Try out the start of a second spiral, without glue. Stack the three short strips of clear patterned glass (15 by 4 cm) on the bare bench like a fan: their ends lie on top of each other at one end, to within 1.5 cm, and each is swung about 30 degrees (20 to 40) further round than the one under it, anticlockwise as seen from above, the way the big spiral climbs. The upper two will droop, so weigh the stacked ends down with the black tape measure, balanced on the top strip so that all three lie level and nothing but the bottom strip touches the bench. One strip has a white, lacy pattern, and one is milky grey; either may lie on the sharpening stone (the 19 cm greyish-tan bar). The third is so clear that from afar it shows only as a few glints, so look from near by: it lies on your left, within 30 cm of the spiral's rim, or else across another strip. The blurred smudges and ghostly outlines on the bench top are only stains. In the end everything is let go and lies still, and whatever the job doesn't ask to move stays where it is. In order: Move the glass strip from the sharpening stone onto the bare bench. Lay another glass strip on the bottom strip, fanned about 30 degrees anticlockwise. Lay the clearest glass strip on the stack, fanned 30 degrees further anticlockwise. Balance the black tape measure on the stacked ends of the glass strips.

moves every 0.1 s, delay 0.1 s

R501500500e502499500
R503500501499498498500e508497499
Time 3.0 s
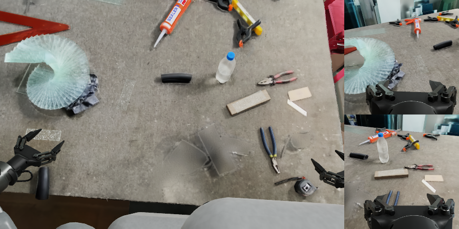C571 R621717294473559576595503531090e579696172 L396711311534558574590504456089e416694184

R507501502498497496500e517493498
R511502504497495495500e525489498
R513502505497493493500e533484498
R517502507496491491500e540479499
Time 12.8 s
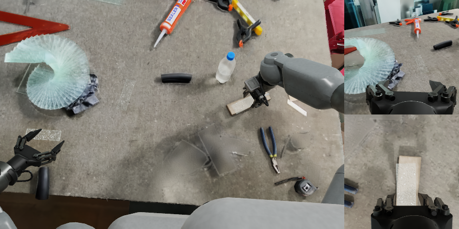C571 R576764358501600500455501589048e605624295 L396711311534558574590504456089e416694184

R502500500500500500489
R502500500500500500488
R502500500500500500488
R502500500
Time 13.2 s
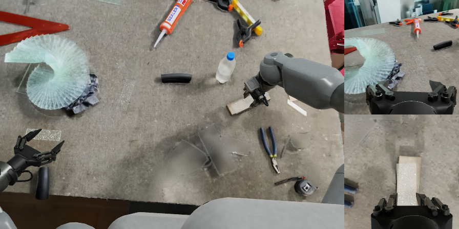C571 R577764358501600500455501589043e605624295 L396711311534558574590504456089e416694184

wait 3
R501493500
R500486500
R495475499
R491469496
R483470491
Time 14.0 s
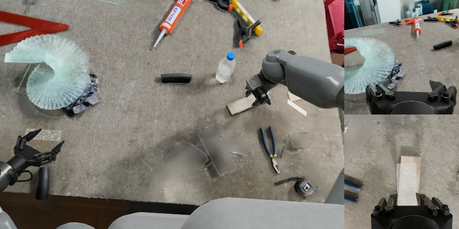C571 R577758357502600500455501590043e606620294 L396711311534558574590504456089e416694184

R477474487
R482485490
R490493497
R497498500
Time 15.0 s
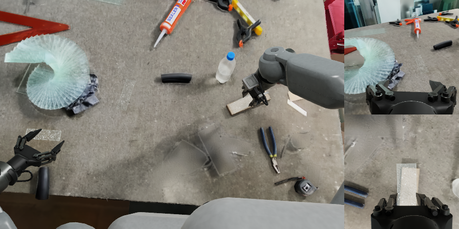C571 R571750353502600500455501589043e607614292 L396711311534558574590504456089e416694184

R486503493499497499490e496503503
R453512474498491498490e487511511
R411519448497483498490e475522519
R382519424496477499490e467531523
R375510415498476502490e464536522
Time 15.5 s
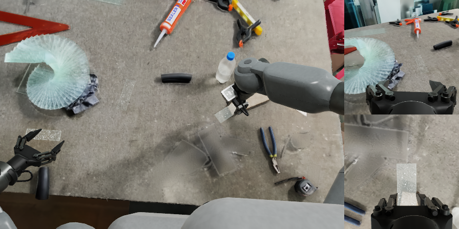C571 R550754342506600499444504583043e602619296 L396711311534558574590504456089e416694184

R390501421500479505490e468533517
R428496444500486505490e478523510
R468498472499493503490e490510504
R492500493
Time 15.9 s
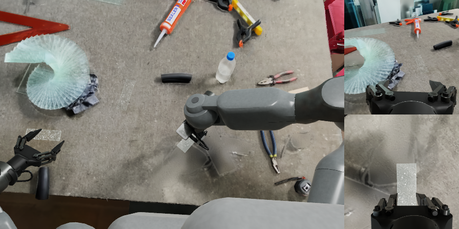C571 R514755318502600500426501567043e592629302 L396711311534558574590504456089e416694184

hold
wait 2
R500509499
R499518498
R500523497
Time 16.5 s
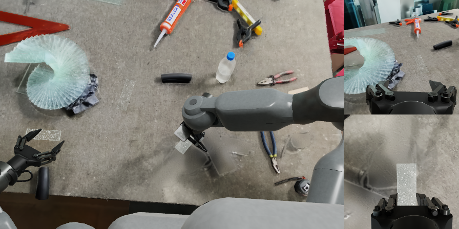C571 R513756317501600501425501566043e591631303 L396711311534558574590504456089e416694184

R500523497
R501521498
R501520498
R501517498
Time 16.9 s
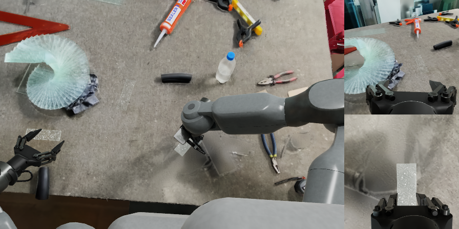C571 R512764317501600500425501566043e589636303 L396711311534558574590504456089e416694184

R501514499
R501510499
R501508500
R500505499
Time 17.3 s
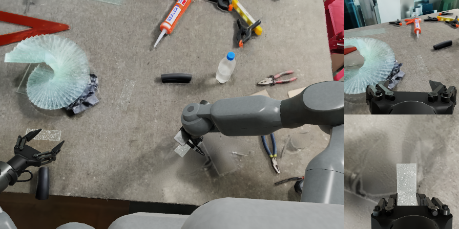C571 R513769316501600500425501566043e588639303 L396711311534558574590504456089e416694184

R500503500
R501502500500500500514
R501502500500500500514
R501501500500500500512
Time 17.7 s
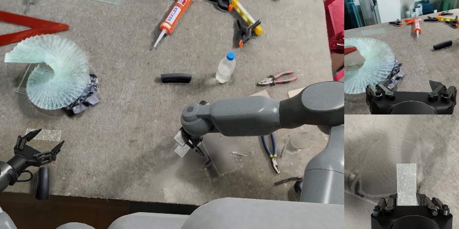C571 R512770316501600500425501566048e587639303 L396711311534558574590504456089e416694184

hold
hold
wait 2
R500492500
R500483500
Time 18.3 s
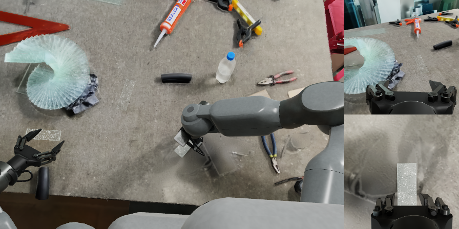C571 R513770316501600500425501566056e588639303 L396711311534558574590504456089e416694184

R503470499500500500524
R505462499501500500524
R517461495501500500518
R526462490501500501505
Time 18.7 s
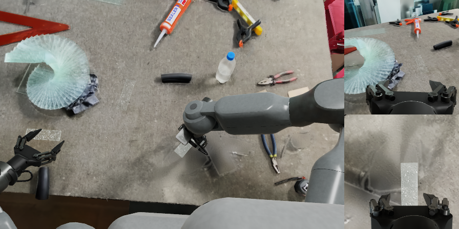C571 R515759315502600500425501566077e592632302 L396711311534558574590504456089e416694184

R530467489
R529472490
R518484495
R507493499
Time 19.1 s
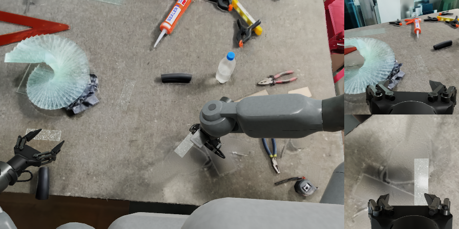C571 R526747311501600501425500567080e603623296 L396711311534558574590504456089e416694184

hold
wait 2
R499500497499501501500e501502499
R496503491497504503500e508509496
R492506484494508507500e517519489
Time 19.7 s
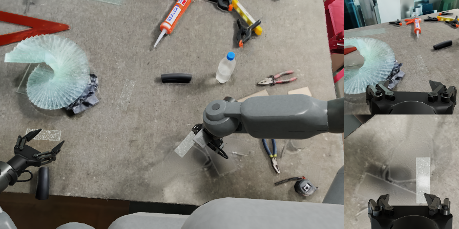C571 R526747310500600500426500567080e606624294 L396711311534558574590504456089e416694184

R489508476491513511500e527528481
R490508472489518514500e536534471
R494508470487523515500e542537460
R501508472486527515500e545538449
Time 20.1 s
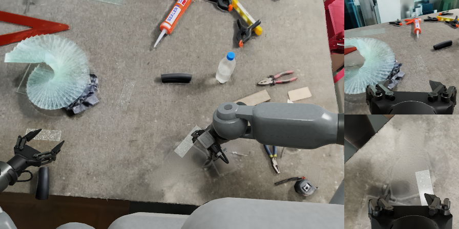C571 R521749301483598489441499580080e616634286 L396711311534558574590504456089e416694184

R511508476486531514500e546534438
R524508479486534512500e546526428
R539509482487536509500e543514419
R556510483488537505500e538500414
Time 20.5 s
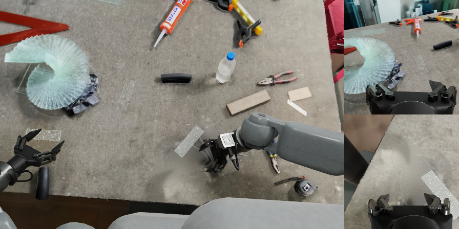C571 R526752293458590485479507597080e632645262 L396711311534558574590504456089e416694184

R572511482489537500500e531485413
R587510480490537495500e524469416
R597507476492534491500e516454424
R605502471493531487500e508442433
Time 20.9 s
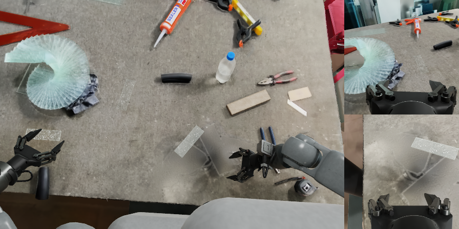C571 R553755286453588495528520594080e643638231 L396711311534558574590504456089e416694184

R607495469494527485500e500434446
R605487469495523483500e493429460
R600481468494519481500e487428475
R589476469494514481500e483432486
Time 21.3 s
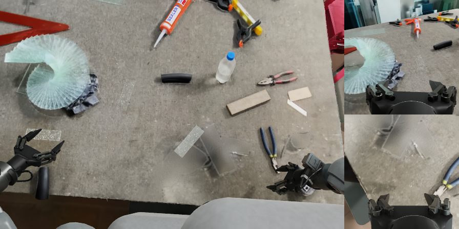C571 R593752275471596503564517575080e642615212 L396711311534558574590504456089e416694184

R577473476496510482500e481439496
R564473481497507484500e480447502
R549476486497505487500e482457506
R535481491498503490500e486469507
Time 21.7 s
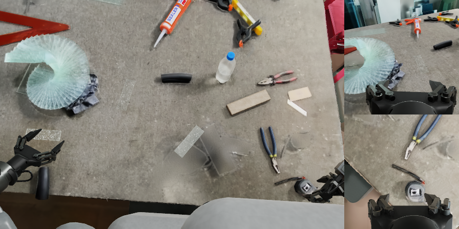C571 R621742266493600500576505565080e636593209 L396711311534558574590504456089e416694184

R520488494498501494500e491481506
R508495497e496492503
R502498499
hold
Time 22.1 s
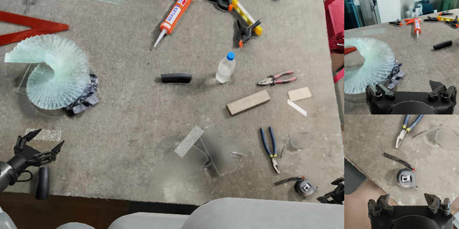C571 R628738264500600498577501563080e633586211 L396711311534558574590504456089e416694184

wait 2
L499501500e497499500
L497505501499502502500e490495500
L493511503497505505500e479489501
L489516504496507507500e468482502
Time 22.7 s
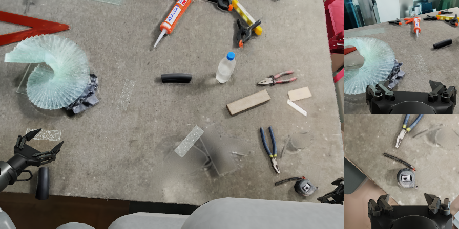C571 R628738264500600498577501563080e632586211 L396712311535559573588505454089e413692184

L485521504494509508500e461475503
L482526504493511509500e455469507
L479530504492513511500e450463511
L477534502490514512500e449457516
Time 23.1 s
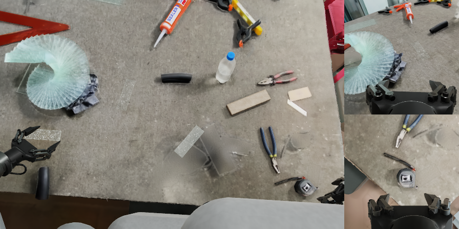C571 R628738264500600498577501563080e632586211 L390720314536569563580513441089e398682187

L474536501489515513500e449451522
L471538499489515514500e451447529
L468538497488516514500e455445536
L465536496488517514500e460444545
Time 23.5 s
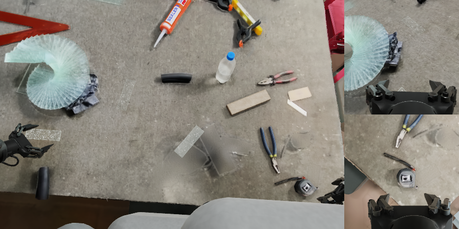C571 R628738264500600498577501563080e632586211 L380733316533583545561518423089e378662198

L461533497488517515500e466445552
L459530496488517515500e474447557
L459524498488517514500e482451561
L459519501489516514500e490457563
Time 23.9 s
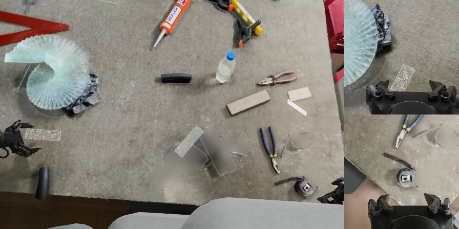C571 R628738264500600498577501563080e632586211 L367745317524594525536515408089e365641219

L461514505490516514500e497462563
L465510508491516512500e503468561
L469505513493515511500e508474558
L471501514494513510500e511479551
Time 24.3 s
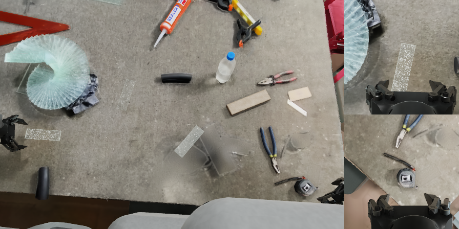C571 R628738264500600498577501563080e632586211 L353750321509599507508507400089e365626246

L478499515495512509500e512485543
L484499514496510507500e512489535
L489499510497507505500e510493526
L492499506498504503500e506496515
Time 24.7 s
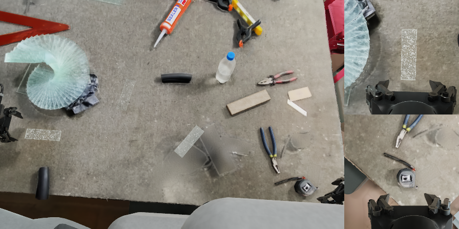C571 R628738264500600498577501563080e632586211 L347750327501600502494502400089e369620260

L496500501e502499506
L498501500
hold
hold
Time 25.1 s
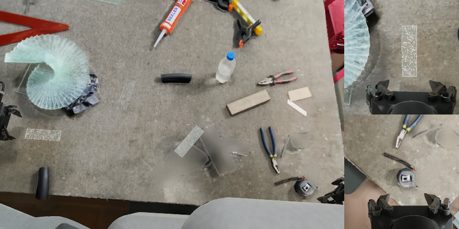C571 R628738264500600498577501563080e632586211 L346750328499600500491500400089e370620263

hold
hold
L510507499501499500470
L519513498500499500471
L527518494499500499479
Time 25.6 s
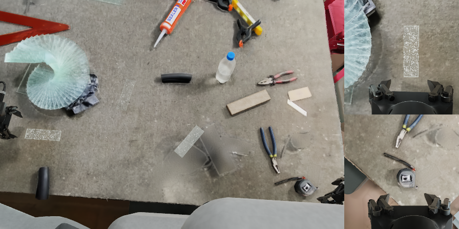C571 R628738264500600498577501563080e632586211 L347751328498600501492501400073e371620264

L527517496500501499494
L527518496
L526519496
L520521497
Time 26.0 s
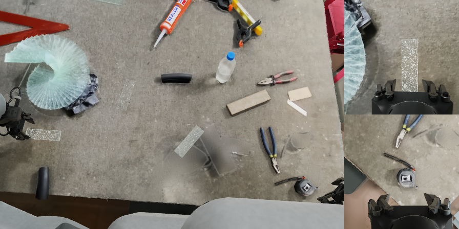C571 R628738264500600498577501563080e632586211 L357758327499600501492501400060e371621266

L514522498
L506518498
L501513499
L499509500
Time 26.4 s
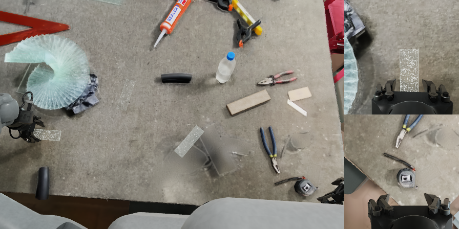C571 R628738264500600498577501563080e632586211 L362766326499600501492501400060e373623270

L499506500
L499504500
L500502501
L501501501500499500470
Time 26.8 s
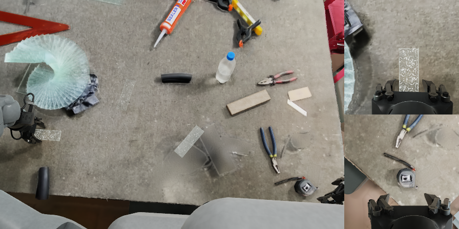C571 R628738264500600498577501563080e632586211 L362768326499600501492501400060e374625272

L500500501500499500470
L499500501500500501479
L499500500500500501489
L500500499500500500488
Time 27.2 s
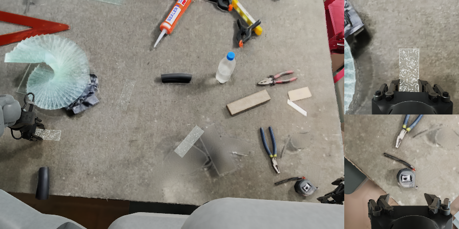C571 R628738264500600498577501563080e632586211 L362768326499600501492501400042e374625272

L501500499500500500488
L501491499
L500482500
L505470501
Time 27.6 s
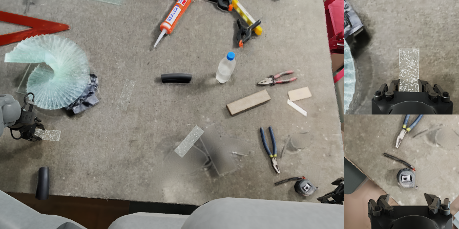C571 R628738264500600498577501563080e632586211 L362766326498600501492501400043e373624270

L511462500
L530462499
L544465498
L549477497
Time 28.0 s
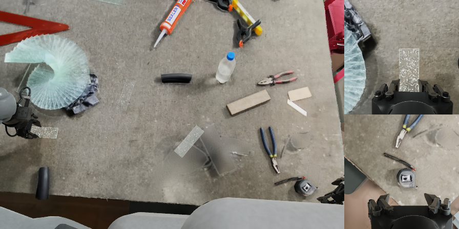C571 R628738264500600498577501563080e632586211 L367752324497600500493500400043e369618260

L542487497
L534493495
L526495496
L521496498
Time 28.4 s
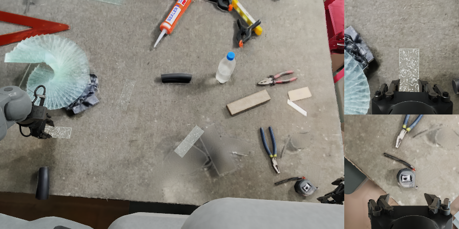C571 R628738264500600498577501563080e632586211 L382747323498600501493501400043e368617256

L517497499
L515497499
L512497500
L510497501
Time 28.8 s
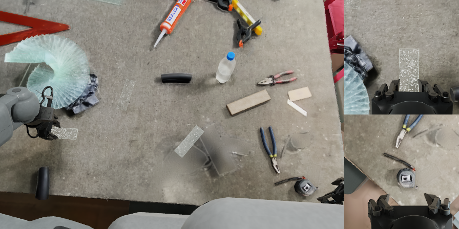C571 R628738264500600498577501563080e632586211 L388746322498600501493501400043e368616256

L508497501
L508498501
L507498501
L507498501
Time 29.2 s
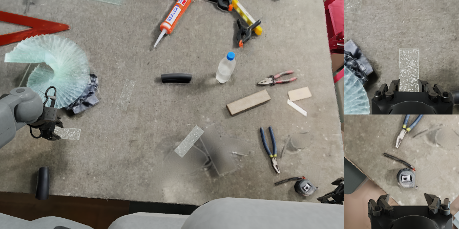C571 R628738264500600498577501563080e632586211 L391746321499600501492501400043e368616256

L506499500
L505499501
L503499501
L502499501
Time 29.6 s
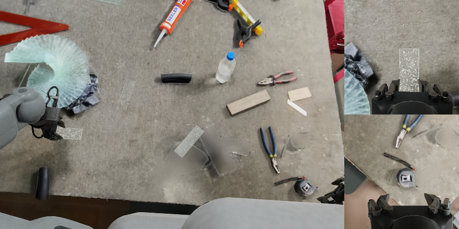C571 R628738264500600498577501563080e632586211 L392746321499600501492501400043e368616257

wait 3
L502498504500502500490e502498504
L506495512500508502490e506494514
L514492523500516505490e512490528
L526490532500524506490e519487541
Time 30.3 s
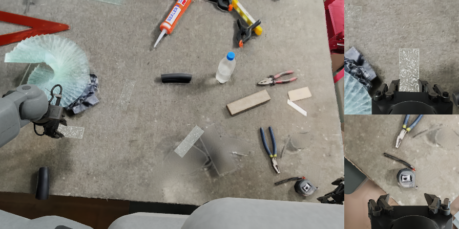C571 R628738264500600498577501563080e632586211 L395744324497600501484501401043e371614261

L542491538500531506490e527488550
L560495538499537506490e536492558
L580502534498541505490e545498563
L599509524497543504490e554506564
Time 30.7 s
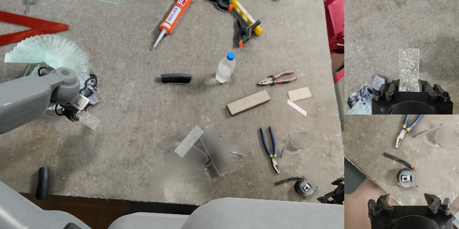C571 R628738264500600498577501563080e632586211 L415741338489599505441497419043e383611281

L613515509496545502490e560514560
L624519492495545499490e564521554
L626521476494542497490e565527545
L622520463494539496490e564530537
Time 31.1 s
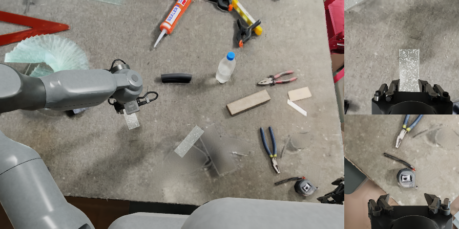C571 R628738264500600498577501563080e632586211 L461747339491599506405493470043e407616304

L609516457495535495490e558530527
L591511456496528495490e549527518
L567506462497520496490e537521511
L540503475498512497490e522513505
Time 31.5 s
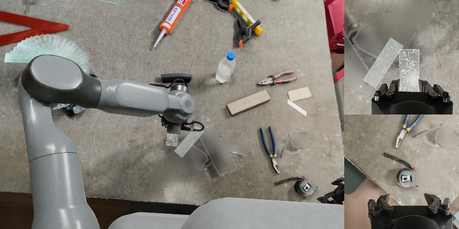C571 R628738264500600498577501563080e632586211 L501752322499600503401499516043e429626314

L515501491499505499490e508505502
L502501499
hold
hold
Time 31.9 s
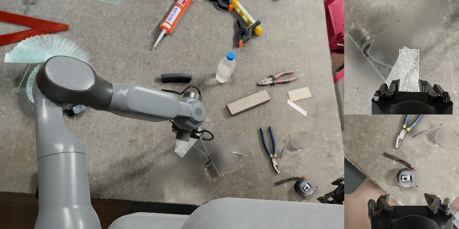C571 R628738264500600498577501563080e632586211 L508753318501600501403501523043e434630315

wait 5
L500512500
L500523499
L499528497
L499526499
L500519500
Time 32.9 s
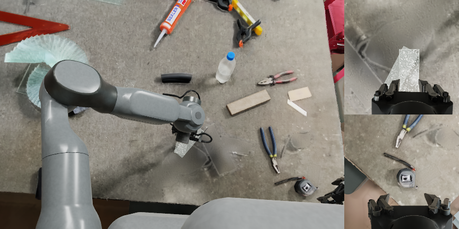C571 R628738264500600498577501563080e632586211 L508761317501600501403501523043e436634315

L500514500
L500509500
L500507500
L500504500
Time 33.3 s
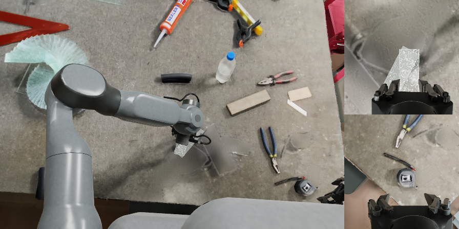C571 R628738264500600498577501563080e632586211 L508766317501600501403500523043e437638315

L501502500
L500501500500501500514
L501501500500501500514
L500500500500500500512
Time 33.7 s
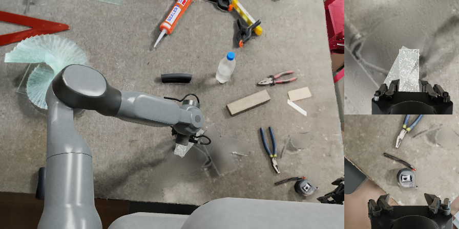C571 R628738264500600498577501563080e632586211 L508767317501600501403500524048e438638315

hold
hold
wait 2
L500492500
L500484500
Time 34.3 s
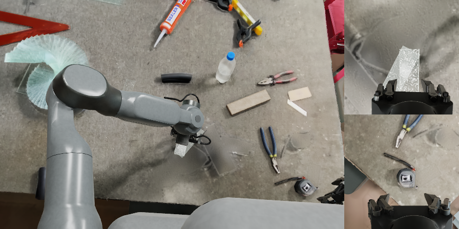C571 R628738264500600498577501563080e632586211 L508767317501600501403500524055e437638315

L498472503
L496466504
L488463512
L480465518
